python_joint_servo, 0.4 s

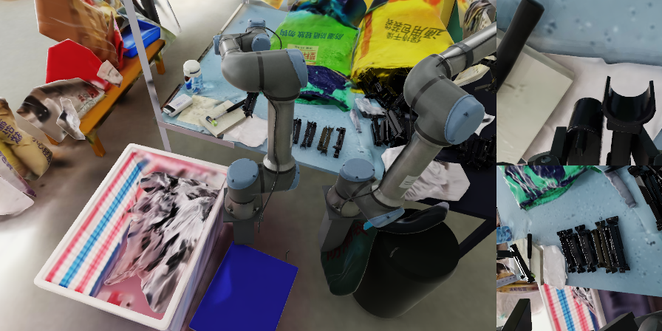R joints -156 -101 -63 -138 128 -41, 206 -592 1213, 38 64 -66, -44 -51 -74, 88. L joints -84 -102 -98 -82 94 23, 502 151 922, -23 4 -97, -30 -95 3, 44. Camera -750 211 1968, 62 -2 -79, -3 -100 0
right.servo_j([-2.716, -1.770, -1.103, -2.410, 2.240, -0.708])
right.gripper.move(0.088)
left.servo_j([-1.459, -1.775, -1.717, -1.439, 1.643, 0.399])
left.gripper.move(0.044)

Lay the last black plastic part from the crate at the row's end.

left.servo_j([-1.884, -1.998, -1.482, -1.566, 1.594, -0.024])
left.gripper.move(0.004)
